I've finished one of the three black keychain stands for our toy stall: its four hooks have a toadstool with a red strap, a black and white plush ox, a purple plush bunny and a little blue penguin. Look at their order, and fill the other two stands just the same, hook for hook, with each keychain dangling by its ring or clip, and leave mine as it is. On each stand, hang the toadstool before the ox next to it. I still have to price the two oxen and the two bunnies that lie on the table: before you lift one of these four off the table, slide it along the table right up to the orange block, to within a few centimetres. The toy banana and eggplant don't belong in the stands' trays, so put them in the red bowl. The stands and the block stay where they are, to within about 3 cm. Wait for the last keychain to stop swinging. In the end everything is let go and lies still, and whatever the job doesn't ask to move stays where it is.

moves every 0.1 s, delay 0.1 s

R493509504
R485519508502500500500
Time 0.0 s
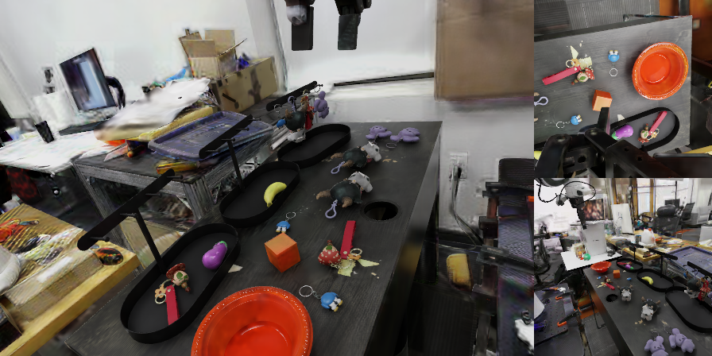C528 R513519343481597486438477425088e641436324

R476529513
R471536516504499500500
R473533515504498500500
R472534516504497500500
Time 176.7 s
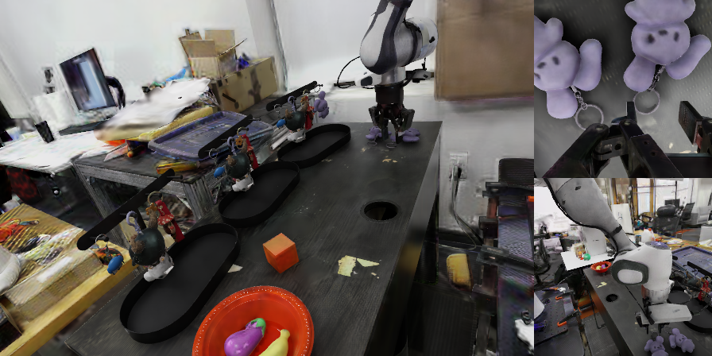C528 R572610471501600498554497416045e602462396

R498511506503498501500
R498510506503498501500
R498509506503498501500
R498508506503499501500
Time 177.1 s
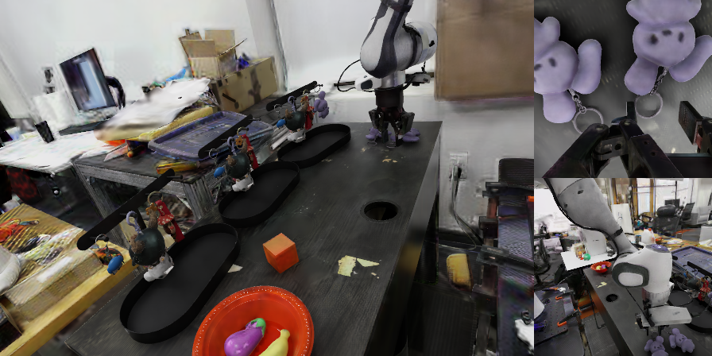C528 R572612471501600497554497416045e602464397

R498507506503499501500
R498505506503499501500
R498504506503499501500
R498503506503499501500
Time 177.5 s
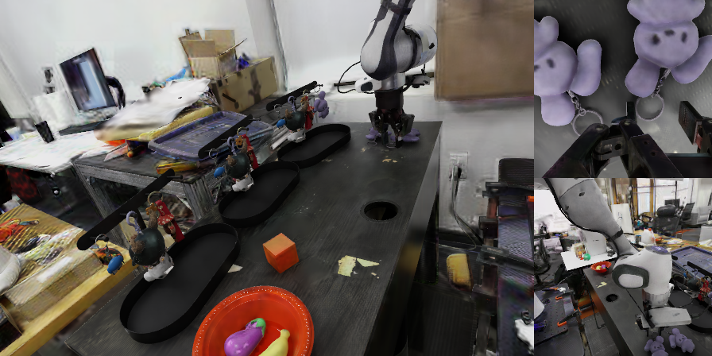C528 R572613472501600497554497416045e602464397

R498503505503499501500
R499503504
R500503502
hold
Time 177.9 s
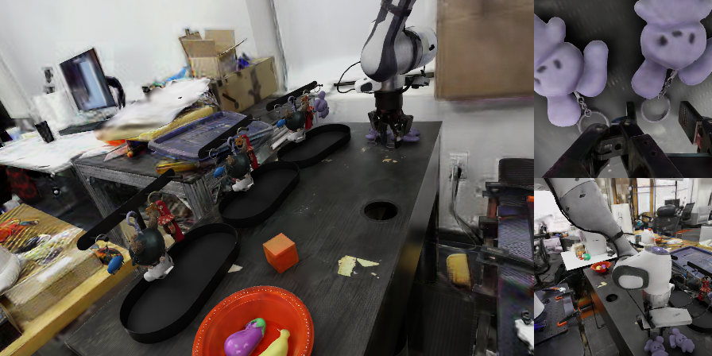C528 R571614473500600500554500416045e601465398

hold
hold
hold
hold
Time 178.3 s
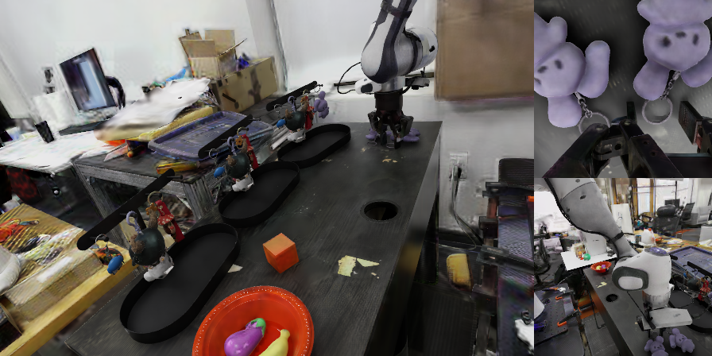C528 R571614473500600500555500416045e601465398

hold
hold
R500499499499500500460
R500499499499500500460
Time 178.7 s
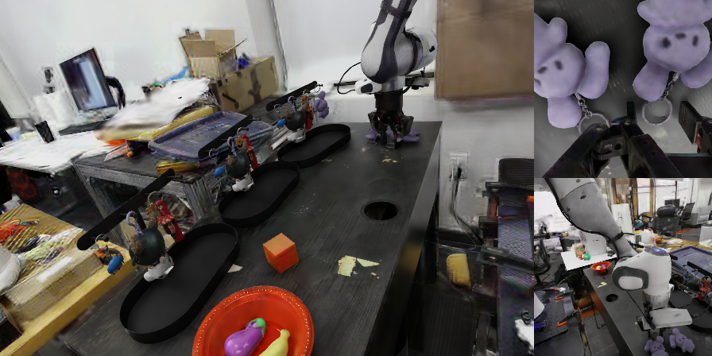C528 R571614473500600500555500416044e601465398

R500499499499500500460
R500499499499500500468
R500499499499500500472
R500499499499500500472
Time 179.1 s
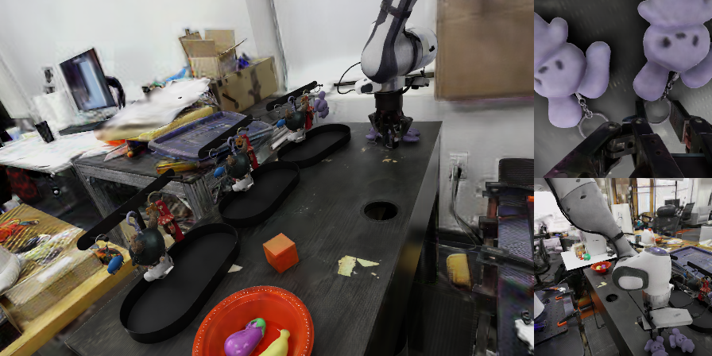C528 R571614473500600500555500417029e601465398

R500499499499500500472
hold
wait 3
R499493498
R498486496
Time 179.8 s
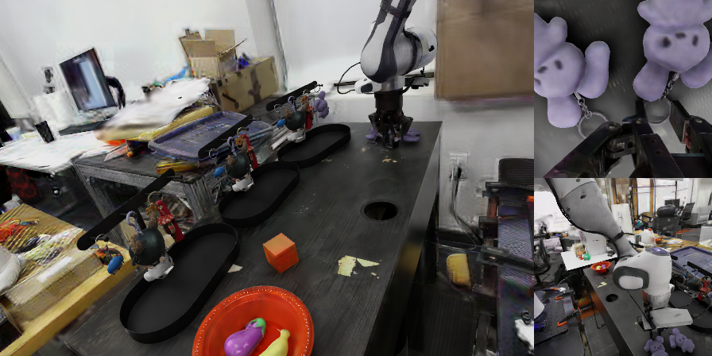C528 R571614473500600500555499417029e601465398

R492485486500498500490
R486485476
R481489465500496500490
R479492457500496500490
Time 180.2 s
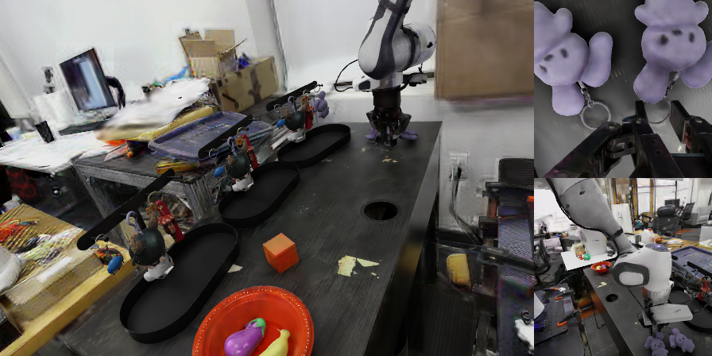C528 R569612471501600499557499418029e600463396

R478494454501496500490
R478494453502497501490
R476495454503498501490
R475495454503499501490
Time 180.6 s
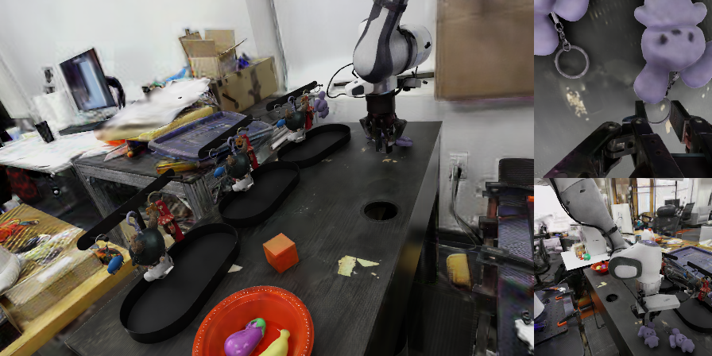C528 R562611460501600497561497421029e597460392

R481495464503500501490
R480495464503501501490
R478495464503502501490
R479495466503502501490
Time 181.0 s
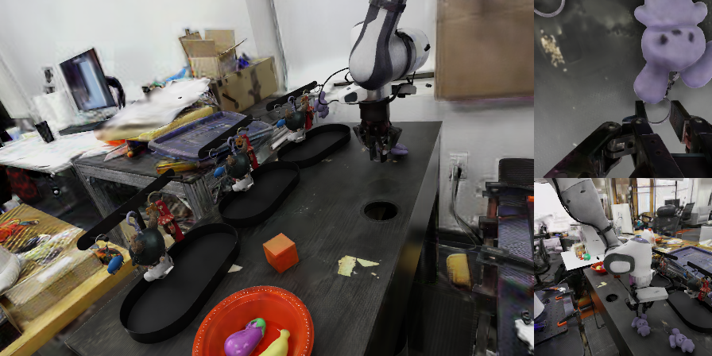C528 R555611450501600497562497422029e595458388

R475496464503503501490
R473496463504504501490
R473496464504505501490
R471497463504506501490
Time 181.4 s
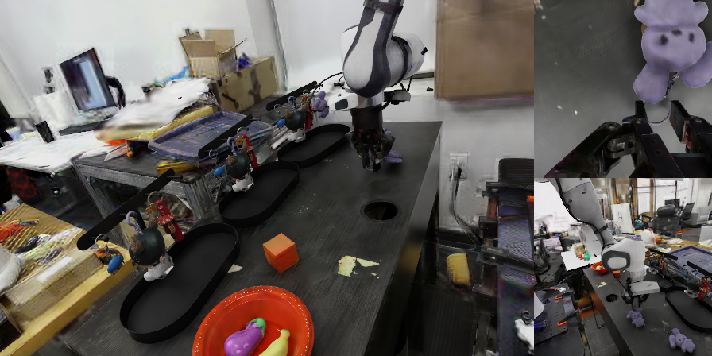C528 R546611439501600497560497420029e591456385

R470497463503508500490
R471497466503508500490
R470497467503510501490
R469497468504511501490
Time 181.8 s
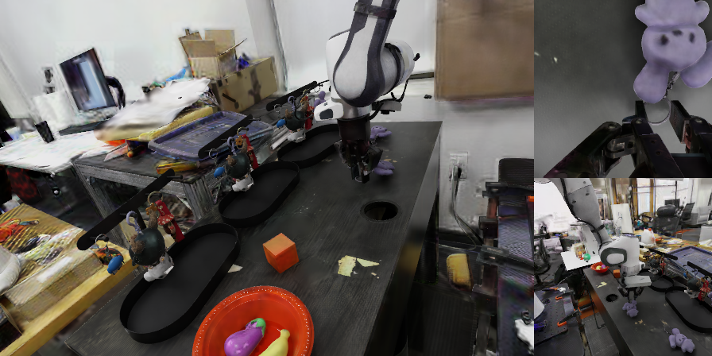C528 R537612430501600497556497417029e586456381

R471497470504512501490
R469497470503513501490
R467497471503515501490
R467498474503515501490
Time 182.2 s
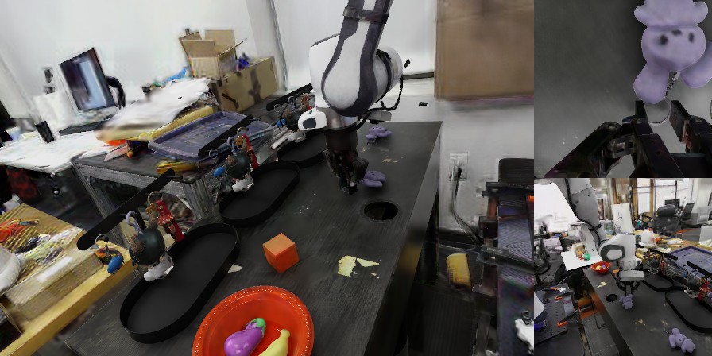C528 R526612419502600497547497412029e581456376

R464498476503518501490
R461499477503520501490
R466500481502519501490
R464503481502520501490
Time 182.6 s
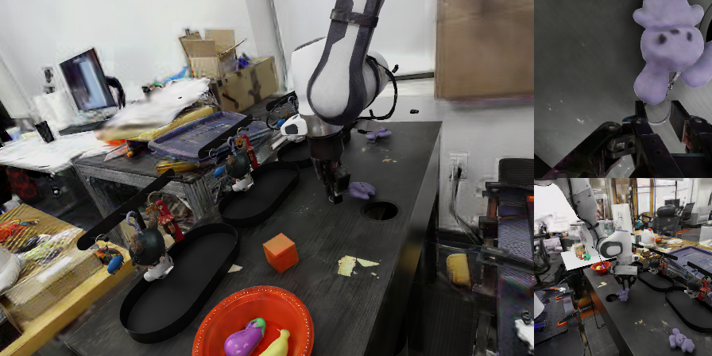C528 R516610410501600499532498405029e576456371

R463505481501522500490
R472506487501518500490
R470506487501520499490
R468506487501522499490
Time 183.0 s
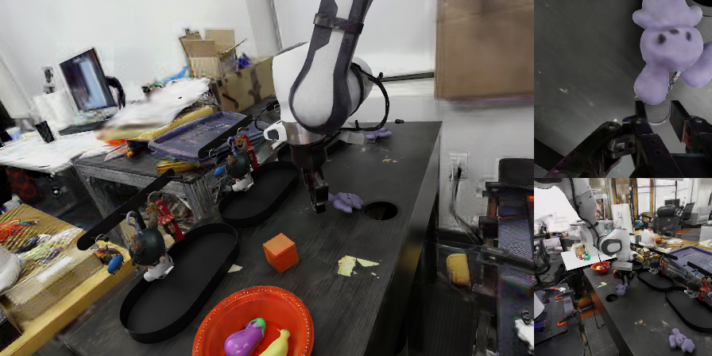C528 R506610404500600499515499401029e571457366

R465506485501526499490
R464507484501526499490
R473507489501520499490
R477508492501519499490
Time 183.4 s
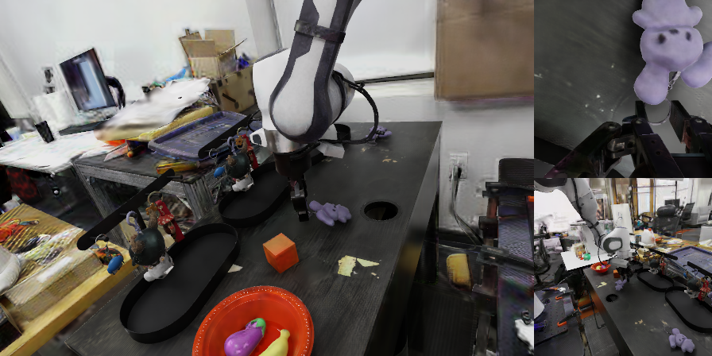C528 R496610399500600499492499400029e566460362

R481508495501518499490
R483507497501518499490
R487507498501513499490
R488506498501512499490
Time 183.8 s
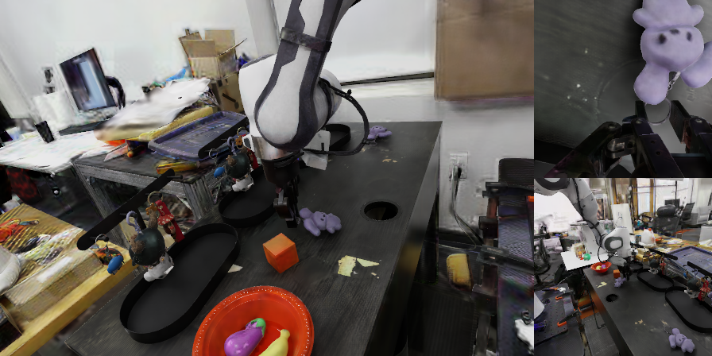C528 R490610396500600499477499403029e563462360

R490506498501511499490
R490506498501511499490
R490506498501511499490
R490507498501510499490
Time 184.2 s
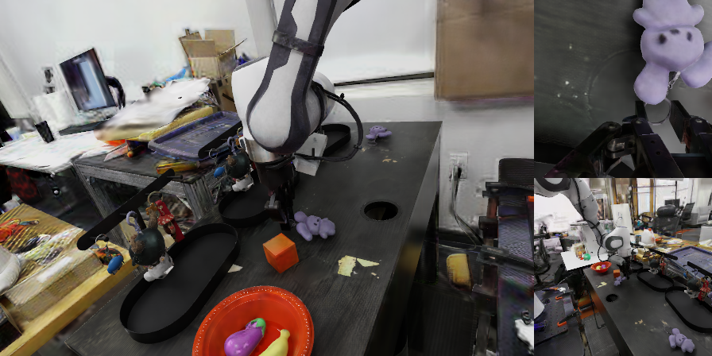C528 R487610394500600499468499405029e561463358

R490507498501510499490
R493507499501508499490
R495506500501506499490
R498506502501505499490
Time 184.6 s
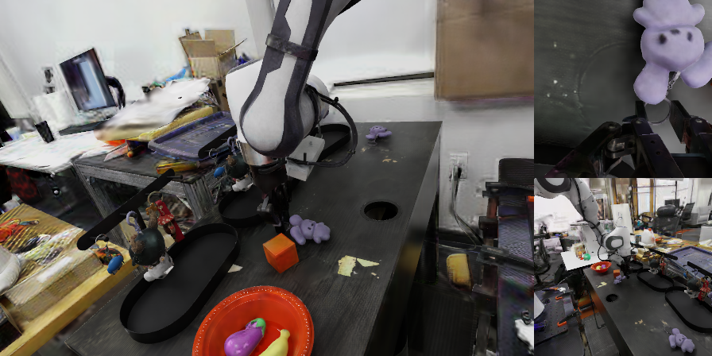C528 R485611393500600499462499408029e560464357

R499505503501504499490
R500505503501503499490
R500505502
R500505501
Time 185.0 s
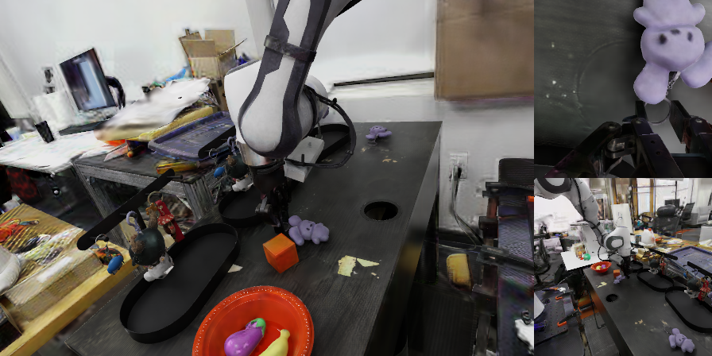C528 R484611393500600499459499409029e560465357

R500504501
R500502501
hold
hold
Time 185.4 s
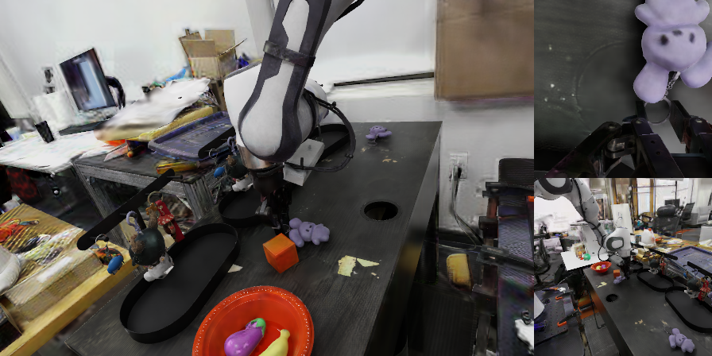C528 R484612393501600500458500409029e559465357

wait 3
R502491500
R502483500
R506468499503500502490
R511454497504500505490
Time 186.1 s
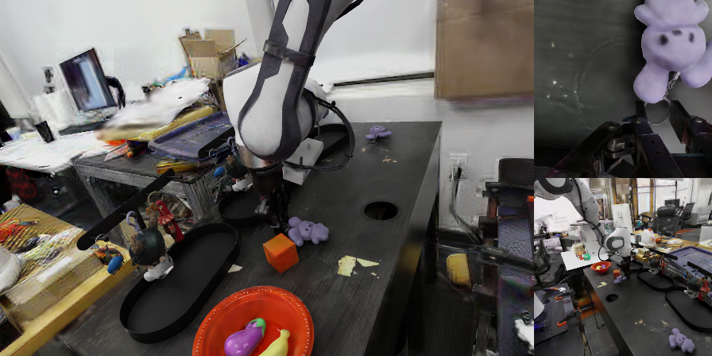C528 R484611394500600501458501409029e560464356

R520438494506500509490
R528427492507500513490
R534421495508501516490
R539419497509501518490
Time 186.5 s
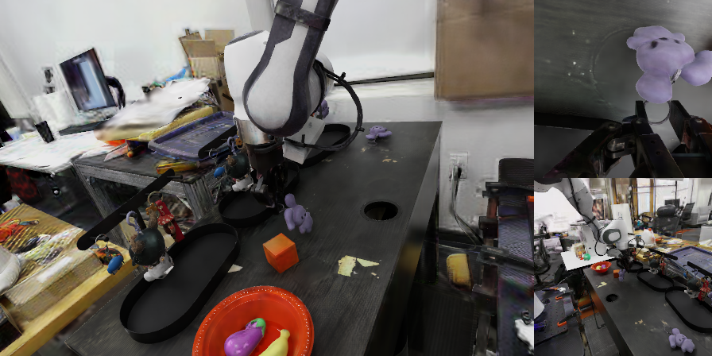C528 R484596396493599507458503409029e568455353

R537428514510504520490
R533438529511506521490
R526458537509507519490
R519474540507507516490
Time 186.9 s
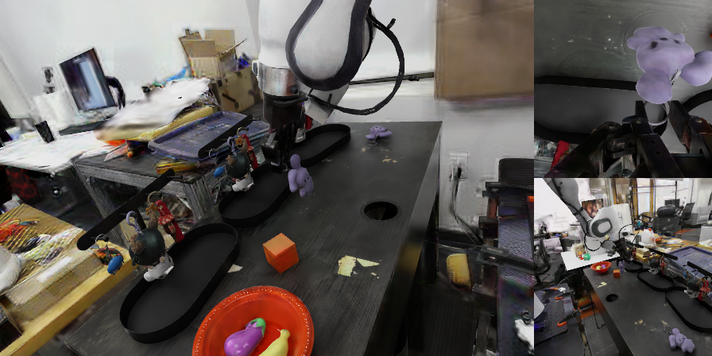C528 R490578402477596518454506411029e582444349

R512484539506507513490
R507491528505504510490
R505492531505504510490
R503494536505505510490
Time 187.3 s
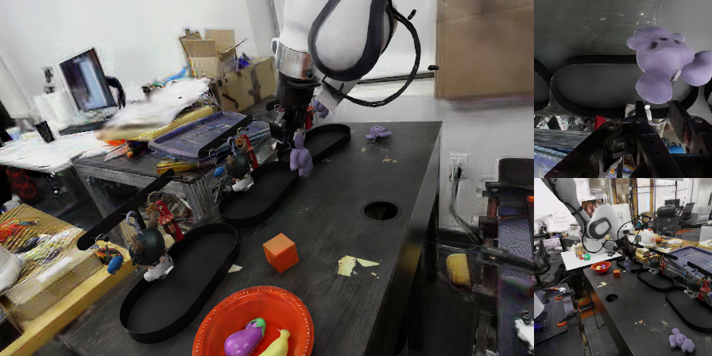C528 R494571414467591526447505415029e587442351

R502494543506505511490
R502496534505503509490
R500496537505503509490
R497494540506503510490
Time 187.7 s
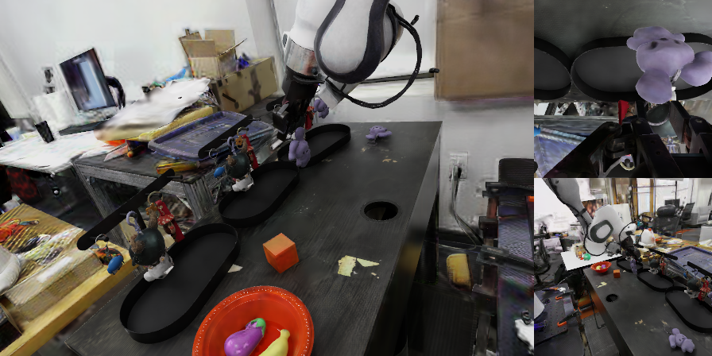C528 R495569426461586533441504419029e587443356

R496492547507504511490
R496494537506503509490
R495495539508502509490
R494494541509502511490
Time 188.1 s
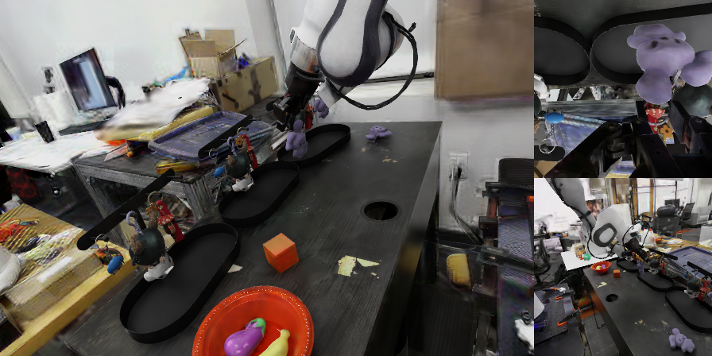C528 R496567438456581539436502423029e586445361

R494494539509502511490
R490497541508502510490
R486499538507502509490
R483499534506501509490
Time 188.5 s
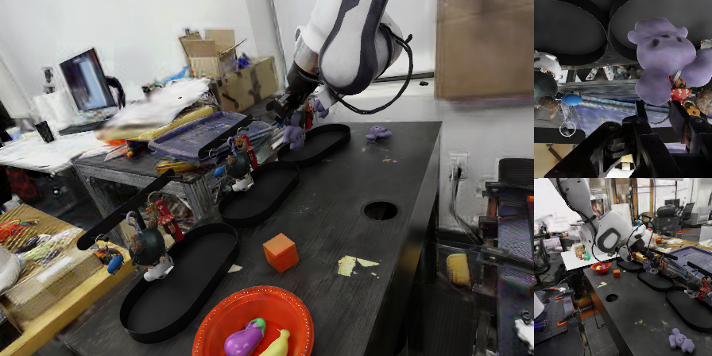C528 R495566449451574546434502425029e583449367

R484499526505501508490
R484500520504500507490
R484500516503500506490
R484500513503500505490
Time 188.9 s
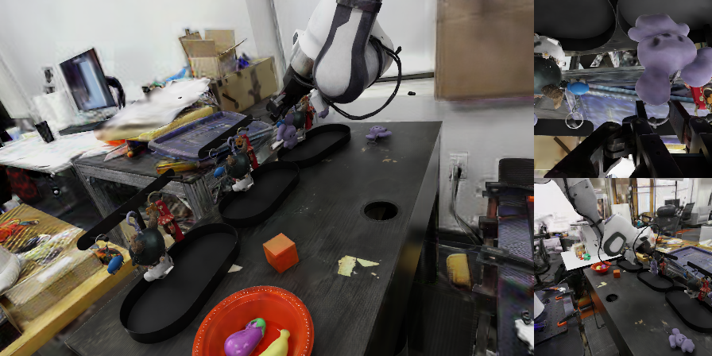C528 R491567456448570549432502426029e580454371

R485499512503500505490
R487499511503500505490
R488499510502500505490
R489499509502500505490
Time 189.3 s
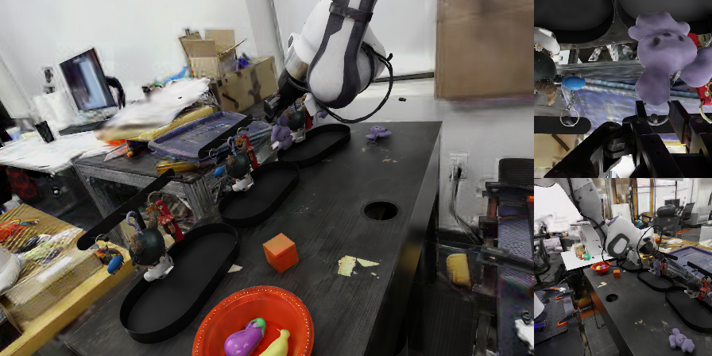C528 R488568459447568550432502426029e578456373

R490499509502499505490
R492498508502499505490
R495498507502500504490
R497497506502500504490
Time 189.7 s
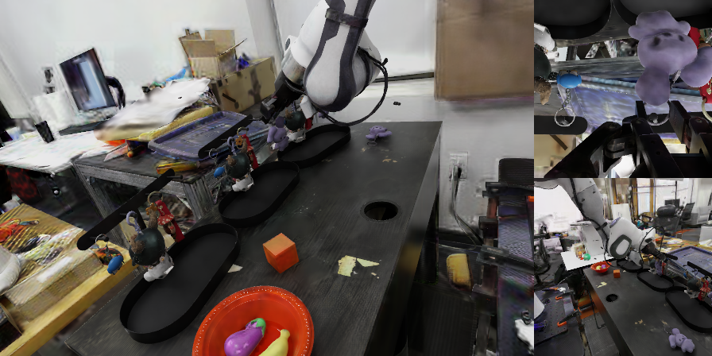C528 R486568460446567551432501426029e576458375

R497497504502500503490
R498496503502500503490
R499496502502500503490
R499497502
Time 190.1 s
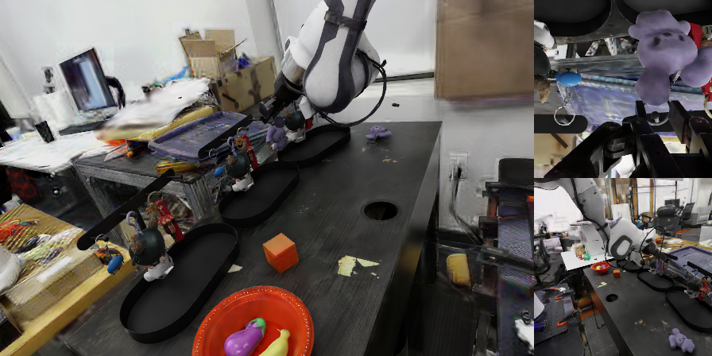C528 R485568461445566551432501426029e576459376

R500499502
hold
hold
hold
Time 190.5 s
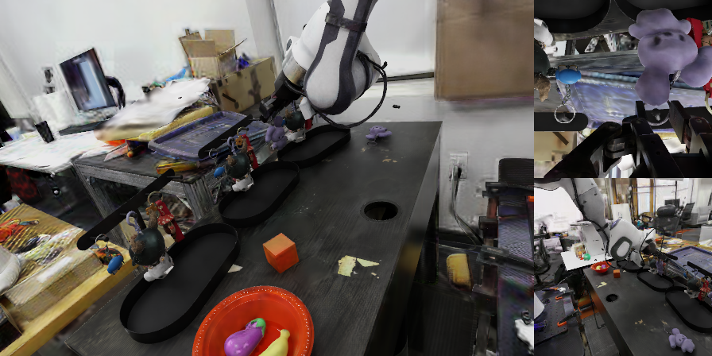C528 R485568461444564552432500426029e576459376

hold
hold
hold
hold
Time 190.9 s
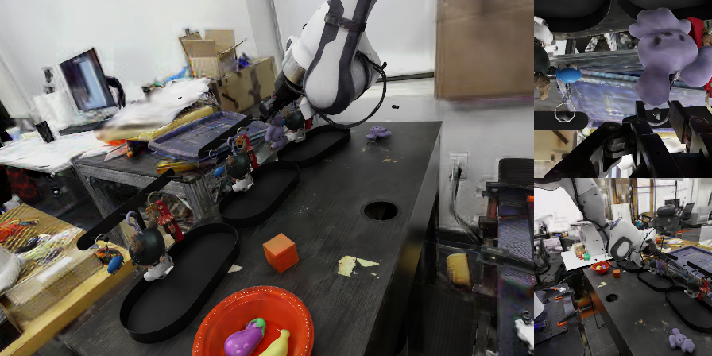C528 R485568461444564552432500426029e576460376

R497501502
R493503504
R489504506
R487506507
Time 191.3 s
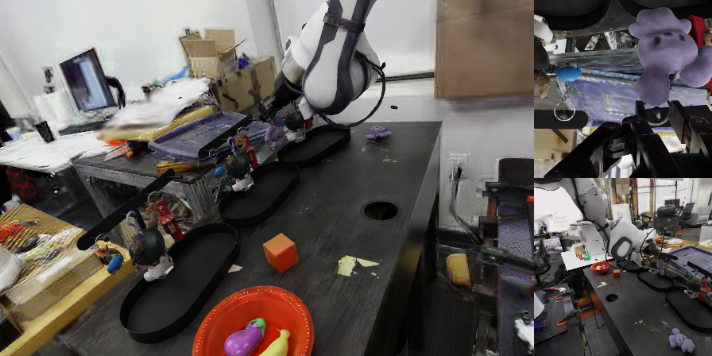C528 R484567462443564552432500426029e576460377

R490505505
R490505504
R491505504
R491504503
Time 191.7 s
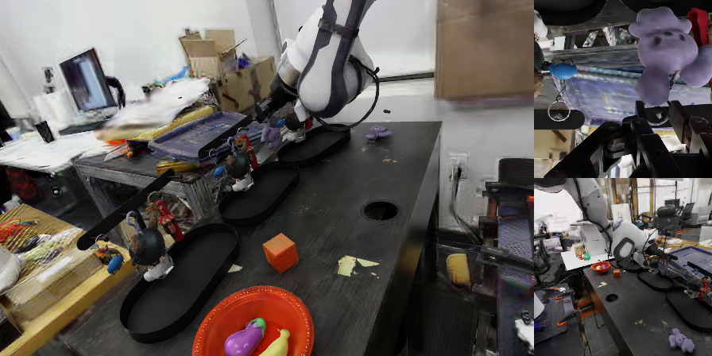C528 R481568464443563553432500426029e574462378

R491505503
R490505503
R490505503
R492505502
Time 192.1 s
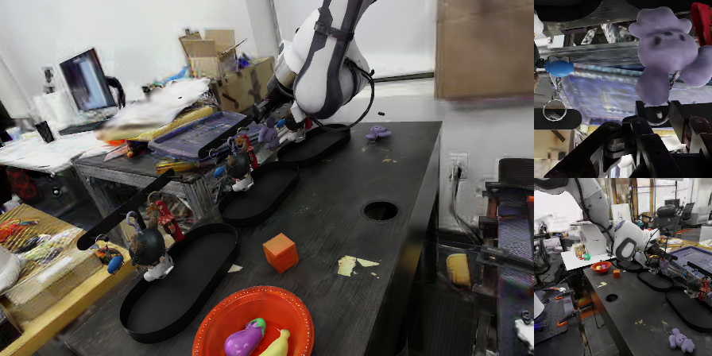C528 R479569465443563553432500426029e573464379

R494504500
R496504499
R498503498
R498503498498500498490
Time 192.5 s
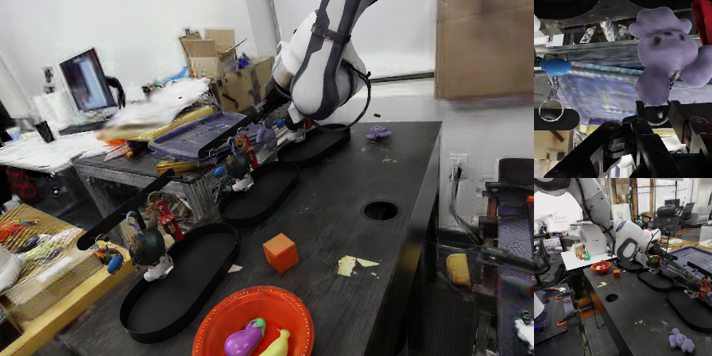C528 R478569466442562553432500426029e573465379

R498503498498500498490
R498502498
R499501498
hold
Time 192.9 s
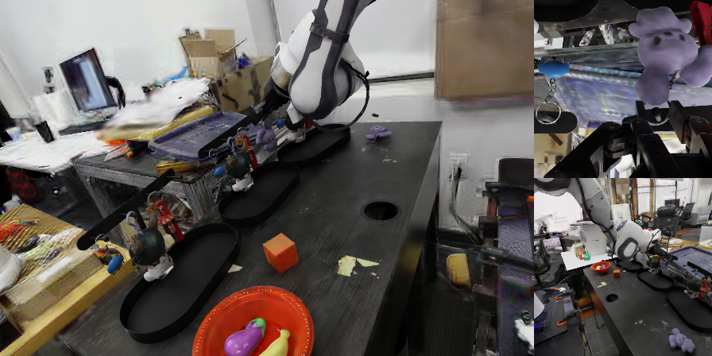C528 R477570466443564552433500426029e573465379

hold
R502499501
R502499501
R502499501
R502499501
hold
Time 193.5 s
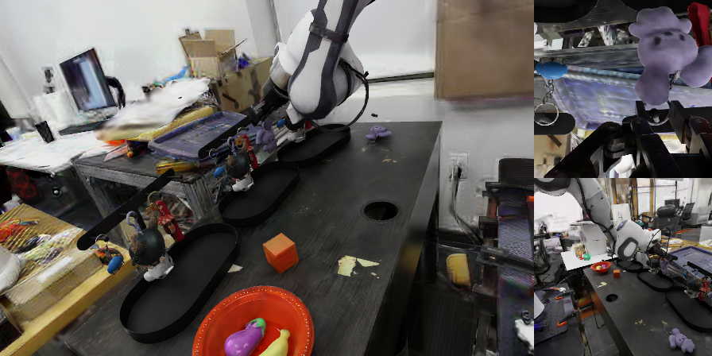C528 R477570465443564552433500426029e572465379

hold
hold
hold
hold
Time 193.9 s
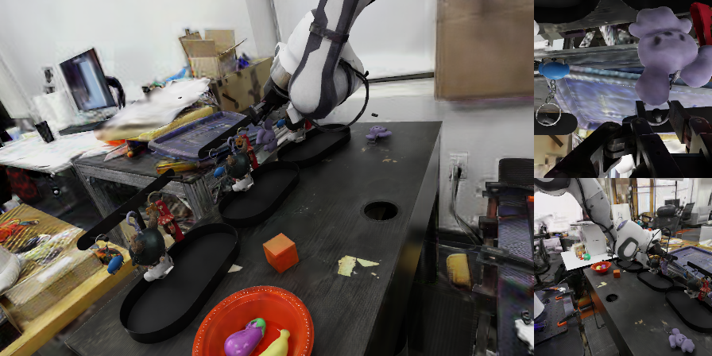C528 R478570466444564552432500426029e572465379

R500499499500500500517
R500499499500499500517
R500499499500499500517
R501499499500499500510
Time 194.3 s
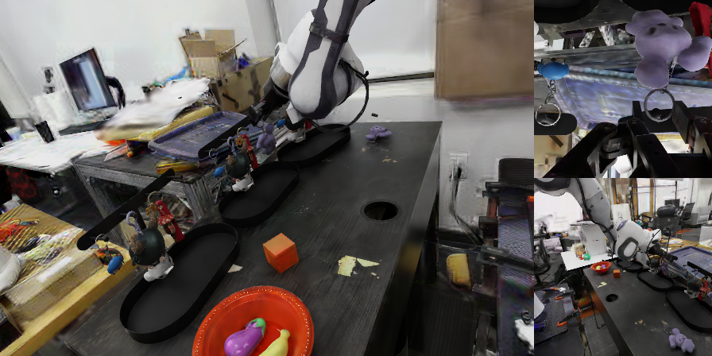C528 R478570466444564552432500426040e572465379

hold
hold
hold
hold
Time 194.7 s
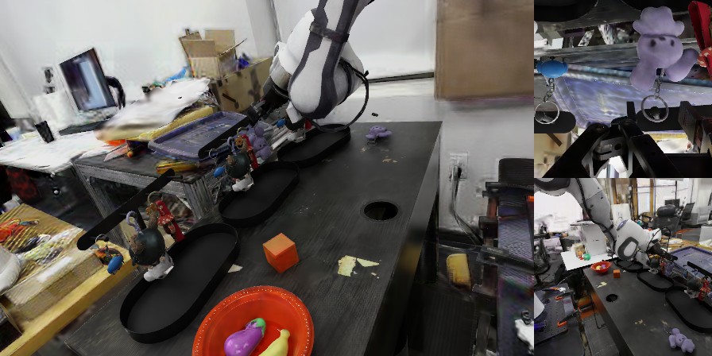C528 R477569466443564552433500426045e573465379

R502501500
hold
hold
R500501498
